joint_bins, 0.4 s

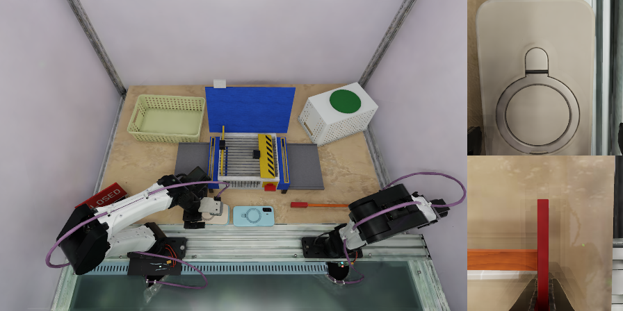R joints -74 79 36 -41 -19 -72, 113 -496 18, 34 0 -94, -2 -100 0, 4. L joints -46 65 34 -49 12 45, 110 145 45, -3 -27 -96, -100 3 2, 88. Camera -166 25 949, 50 1 -87, 0 -100 -1

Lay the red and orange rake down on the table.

129 130 129 126 129 128 61 128 129 123 134 128 128 254
